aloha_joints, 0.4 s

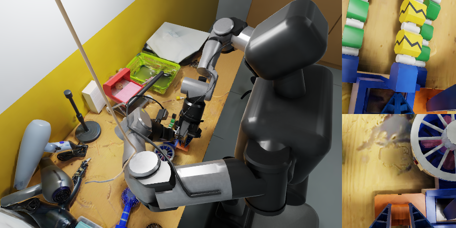R joints -88 -45 91 -116 106 -47 95, 268 52 39, -2 42 -91, 100 3 -1, 18. L joints -78 50 -81 -82 -58 -66 -54, 322 57 36, -33 -45 -83, -87 -20 45, 0. Camera 118 469 866, 27 -53 -81, -89 -45 0
[-1.357, 0.867, -1.420, -1.431, -1.017, -1.144, -0.945, 0.00, -1.528, -0.781, 1.587, -2.032, 1.844, -0.815, 1.663, 0.18]

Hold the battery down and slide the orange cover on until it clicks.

[-1.353, 0.865, -1.425, -1.431, -1.018, -1.147, -0.943, 0.00, -1.541, -0.795, 1.580, -2.043, 1.824, -0.819, 1.634, 0.00]
